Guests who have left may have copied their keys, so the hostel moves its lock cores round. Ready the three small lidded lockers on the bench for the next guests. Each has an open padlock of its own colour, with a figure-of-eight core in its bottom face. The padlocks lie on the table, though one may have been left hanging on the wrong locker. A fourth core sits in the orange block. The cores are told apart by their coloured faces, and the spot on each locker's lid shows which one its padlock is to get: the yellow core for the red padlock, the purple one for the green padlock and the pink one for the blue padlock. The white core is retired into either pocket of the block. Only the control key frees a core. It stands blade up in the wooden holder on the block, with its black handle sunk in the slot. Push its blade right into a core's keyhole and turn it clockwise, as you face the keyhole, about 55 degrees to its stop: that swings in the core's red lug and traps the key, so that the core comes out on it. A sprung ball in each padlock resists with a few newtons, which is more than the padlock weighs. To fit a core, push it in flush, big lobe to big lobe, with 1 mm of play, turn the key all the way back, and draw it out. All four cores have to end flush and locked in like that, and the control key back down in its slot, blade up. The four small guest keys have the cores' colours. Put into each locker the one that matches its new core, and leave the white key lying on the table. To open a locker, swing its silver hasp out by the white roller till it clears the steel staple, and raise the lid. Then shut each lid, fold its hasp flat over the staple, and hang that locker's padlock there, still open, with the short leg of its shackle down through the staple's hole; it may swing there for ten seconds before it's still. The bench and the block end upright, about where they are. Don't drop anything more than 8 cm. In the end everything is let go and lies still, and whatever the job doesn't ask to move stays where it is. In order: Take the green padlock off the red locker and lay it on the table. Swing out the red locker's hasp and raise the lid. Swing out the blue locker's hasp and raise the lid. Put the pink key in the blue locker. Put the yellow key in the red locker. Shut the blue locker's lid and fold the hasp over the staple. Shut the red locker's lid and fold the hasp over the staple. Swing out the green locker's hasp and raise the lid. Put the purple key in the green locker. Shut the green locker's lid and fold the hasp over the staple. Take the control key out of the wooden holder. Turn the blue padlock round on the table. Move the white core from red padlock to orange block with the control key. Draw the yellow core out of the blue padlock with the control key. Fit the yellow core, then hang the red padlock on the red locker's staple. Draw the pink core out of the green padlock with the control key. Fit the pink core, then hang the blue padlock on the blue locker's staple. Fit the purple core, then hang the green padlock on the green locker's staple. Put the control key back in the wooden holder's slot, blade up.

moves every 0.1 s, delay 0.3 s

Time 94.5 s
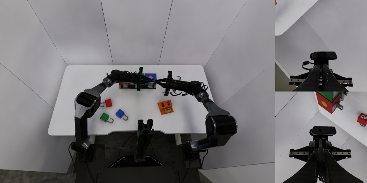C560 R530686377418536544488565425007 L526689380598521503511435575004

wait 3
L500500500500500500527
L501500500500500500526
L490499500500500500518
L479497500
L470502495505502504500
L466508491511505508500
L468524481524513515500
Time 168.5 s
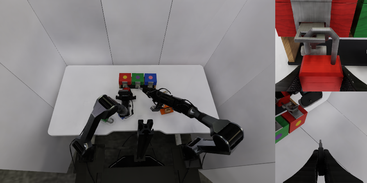C560 R511688362427535558439428467007 L482743394500535594600500500048

L501505498
L500507497497501501500
L500506497
L501503486
L501499475
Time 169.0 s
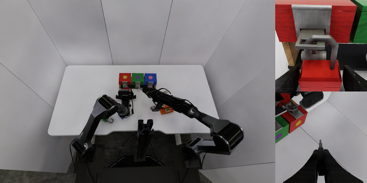C560 R511688362427535558439428467007 L483742395500532595600499500059

L500494468497505503500
L496490468496509506500
L486488472492520514500
L481489474488532522500
L472492469483539529506
L464494464481540533506
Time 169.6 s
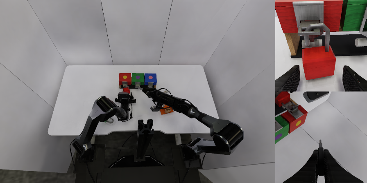C560 R511688362427535558439428467007 L483741387504536593600502495059

L464496459481537534500
L465498457481533533500
L470501462484526530500
L472503467486520527500
L479502471487518524500
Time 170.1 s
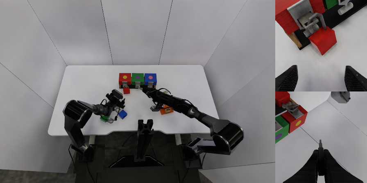C560 R511688362427535558439428467007 L472733374530563571577528443065

L485498472488518522500
L485497467486523525500
L483497461484527529500
L481497456482532535500
L479496454482535538500
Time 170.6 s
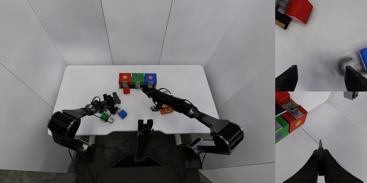C560 R511688362427535558439428467007 L463733360523585548545535418065

L476495458483537539500
L475494462484538540500
L477497472488534535500
L479501480490529531500
L482511490494517520500
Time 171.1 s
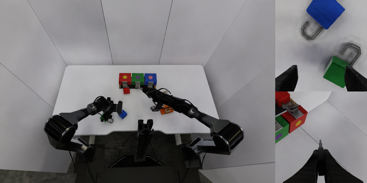C560 R511688362427535558439428467007 L457731344495598522488521403065

L485519497496509511500
L490517498497503505500
L494512497498502503500
L496506497
L495504497
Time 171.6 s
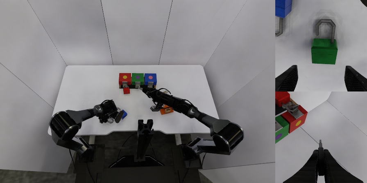C560 R511688362427535558439428467007 L451733339472594518456504410065

L495504496
L495504496498499502500
L496503497
L497502498
L498501499
